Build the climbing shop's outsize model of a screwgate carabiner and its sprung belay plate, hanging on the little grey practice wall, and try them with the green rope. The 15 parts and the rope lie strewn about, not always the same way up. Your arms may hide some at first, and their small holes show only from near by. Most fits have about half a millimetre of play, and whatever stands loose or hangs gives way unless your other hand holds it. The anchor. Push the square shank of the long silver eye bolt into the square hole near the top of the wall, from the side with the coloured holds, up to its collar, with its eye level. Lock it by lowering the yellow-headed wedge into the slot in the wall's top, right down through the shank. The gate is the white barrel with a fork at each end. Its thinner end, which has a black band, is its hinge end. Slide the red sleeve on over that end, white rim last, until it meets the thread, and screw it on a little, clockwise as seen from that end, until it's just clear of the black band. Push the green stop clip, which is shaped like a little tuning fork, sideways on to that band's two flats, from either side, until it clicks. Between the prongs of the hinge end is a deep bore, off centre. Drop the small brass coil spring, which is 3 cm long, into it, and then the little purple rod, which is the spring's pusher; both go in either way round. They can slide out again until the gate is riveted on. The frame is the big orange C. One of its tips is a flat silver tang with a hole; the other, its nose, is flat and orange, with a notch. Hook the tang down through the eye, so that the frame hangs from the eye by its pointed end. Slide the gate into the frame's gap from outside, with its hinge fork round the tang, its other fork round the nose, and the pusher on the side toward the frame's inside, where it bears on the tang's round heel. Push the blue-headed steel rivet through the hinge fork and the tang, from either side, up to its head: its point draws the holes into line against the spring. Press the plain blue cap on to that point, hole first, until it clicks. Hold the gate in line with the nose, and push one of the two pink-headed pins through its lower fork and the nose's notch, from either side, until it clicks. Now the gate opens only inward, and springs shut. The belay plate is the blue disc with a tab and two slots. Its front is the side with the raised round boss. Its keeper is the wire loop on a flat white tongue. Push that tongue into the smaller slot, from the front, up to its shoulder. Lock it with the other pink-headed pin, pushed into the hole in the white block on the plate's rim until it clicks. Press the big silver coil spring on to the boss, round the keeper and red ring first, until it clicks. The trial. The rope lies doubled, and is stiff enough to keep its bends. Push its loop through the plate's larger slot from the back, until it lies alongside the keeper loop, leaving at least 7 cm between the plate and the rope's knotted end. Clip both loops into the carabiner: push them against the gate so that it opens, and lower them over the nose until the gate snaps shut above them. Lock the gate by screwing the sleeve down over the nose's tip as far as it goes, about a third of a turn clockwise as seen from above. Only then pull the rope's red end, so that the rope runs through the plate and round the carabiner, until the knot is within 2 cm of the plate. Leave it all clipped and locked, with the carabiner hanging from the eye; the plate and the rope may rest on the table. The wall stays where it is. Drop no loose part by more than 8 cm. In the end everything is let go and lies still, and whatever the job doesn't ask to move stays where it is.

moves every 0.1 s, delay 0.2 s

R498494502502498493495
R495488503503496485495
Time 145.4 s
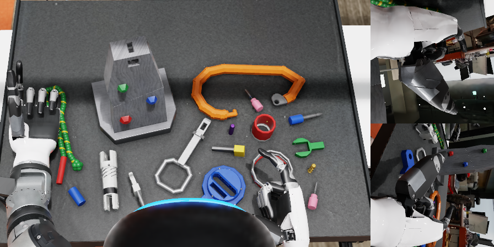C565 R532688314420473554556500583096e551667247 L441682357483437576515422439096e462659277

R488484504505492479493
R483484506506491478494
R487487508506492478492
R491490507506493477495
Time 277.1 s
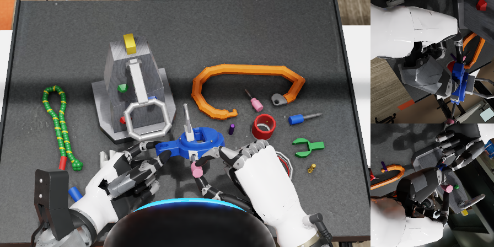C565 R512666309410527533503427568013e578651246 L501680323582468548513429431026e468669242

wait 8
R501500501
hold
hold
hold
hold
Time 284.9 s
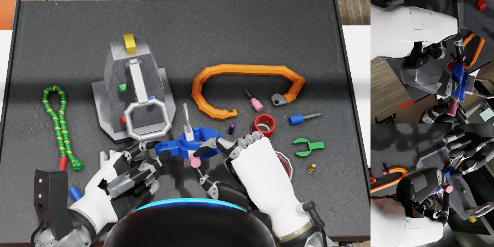C565 R512671315410528533503427568013e575654251 L501680323582468548512429431026e468669242

R500498499
R500498499
R500498499
R500498499
R500498498
R500498499
R500498499
R500498499
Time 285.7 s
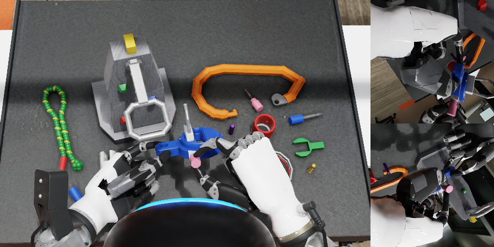C565 R512671314410528533502427568013e575654251 L501680323582468548512429431026e468669242

hold
R500498499
hold
R500498499
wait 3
R500500500
R500500501
R499501501
R499501502
R499502502
R499502502
R499502503
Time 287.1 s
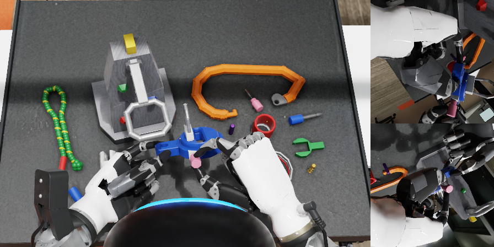C565 R512671314410528533503427568013e575654251 L501680323582468548513429431026e468669242

R499503503
R499503503
R499503503
R500502502
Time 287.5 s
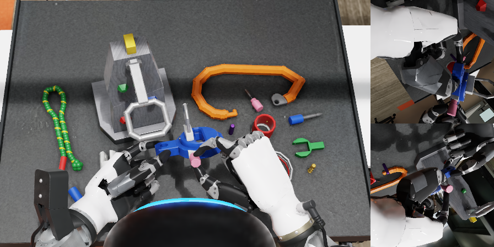C565 R512671315410527533503427568013e575655252 L501681323582468548513429431026e468669242

R500502502
R500502502
R500502502
R500502502
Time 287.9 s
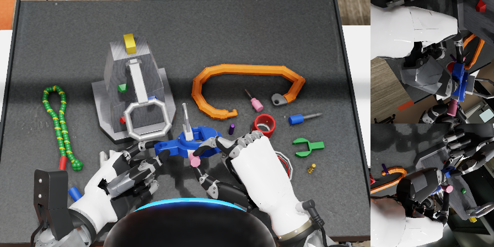C565 R512671315409527532503427568013e575655252 L501681323581468548513429431026e468669242

R500502502
R500503502
R500503502
R500502502
R500502502
R500502502
R500502502
R500502502
R500502502
R500502502
R501502501
R501502501
